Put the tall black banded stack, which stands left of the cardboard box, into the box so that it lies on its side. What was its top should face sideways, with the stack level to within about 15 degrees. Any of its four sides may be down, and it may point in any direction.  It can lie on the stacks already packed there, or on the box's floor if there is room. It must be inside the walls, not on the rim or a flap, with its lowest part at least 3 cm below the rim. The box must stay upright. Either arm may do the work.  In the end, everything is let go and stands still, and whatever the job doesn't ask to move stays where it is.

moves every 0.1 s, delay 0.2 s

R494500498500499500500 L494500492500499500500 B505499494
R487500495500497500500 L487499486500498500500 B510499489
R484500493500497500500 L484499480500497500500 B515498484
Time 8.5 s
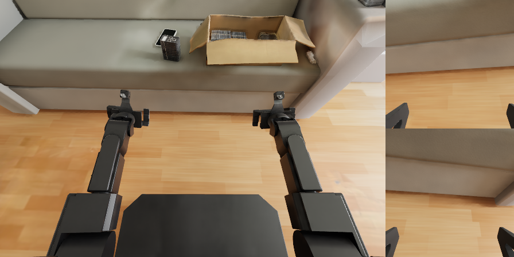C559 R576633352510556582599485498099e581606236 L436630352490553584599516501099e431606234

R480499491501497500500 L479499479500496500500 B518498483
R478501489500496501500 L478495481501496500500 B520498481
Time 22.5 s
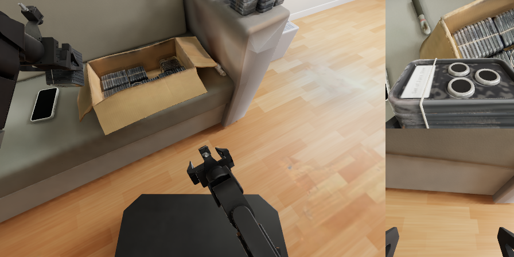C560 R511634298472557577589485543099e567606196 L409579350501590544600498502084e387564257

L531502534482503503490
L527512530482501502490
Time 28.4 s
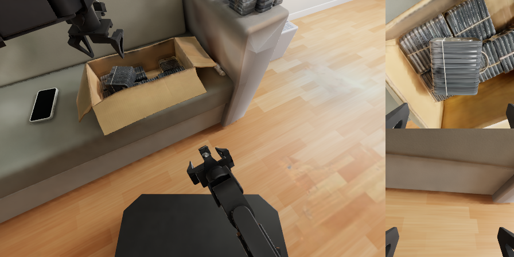C560 R511634298472557577589485544099e567606196 L432582366500600507600500496098e400516293

L500502497
L500502498
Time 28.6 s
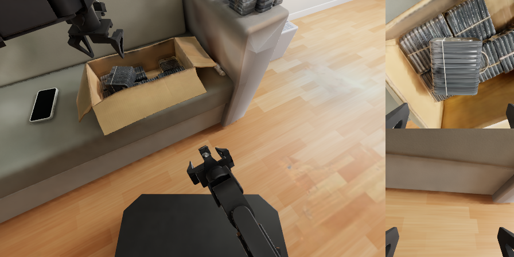C560 R511634298472557577589485544099e567606196 L432582366500600507600500496098e400516293

L500502498
L500502499
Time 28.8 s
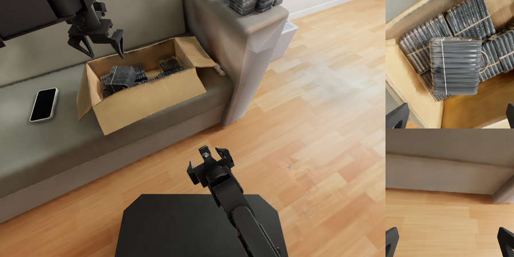C560 R511634298472557577589485544099e567606196 L432582365500600508600500496098e400516293

hold
hold
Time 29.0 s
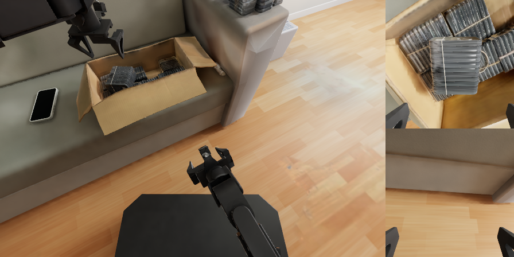C560 R511634298472557577589485544099e567606196 L432582365501600508600500496098e400516293

hold
hold
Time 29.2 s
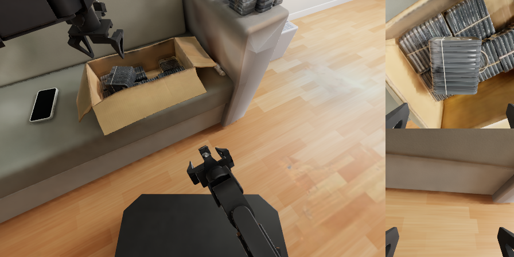C560 R511634298472557577589485544099e567606196 L432582365501600508600500496098e400516293

hold
hold
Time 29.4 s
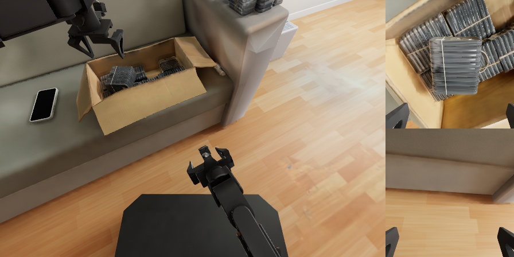C560 R511634298472557577589485544099e567606196 L432582365501600508600500496098e400516293

hold
hold
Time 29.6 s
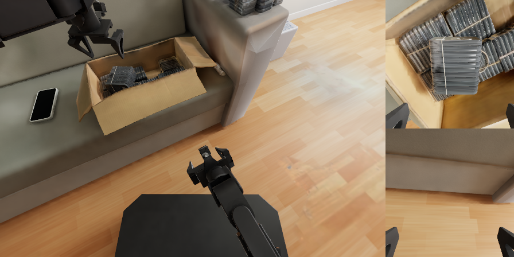C560 R511634298472557577589485544099e567606196 L432582365501600508600500496098e400516293

hold
hold
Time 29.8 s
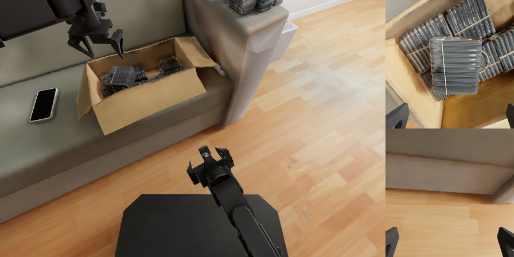C560 R511634298472557577589485544099e567606196 L432582365500600508600500496098e400516293

hold
hold
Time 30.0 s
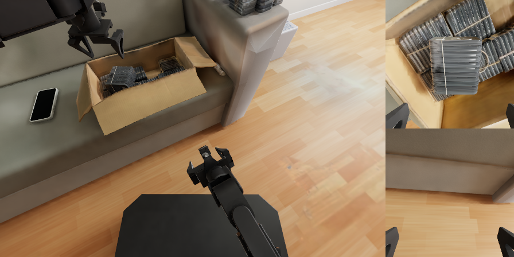C560 R511634298472557577589485544099e567606196 L432582365500600508600500496098e400516293

done
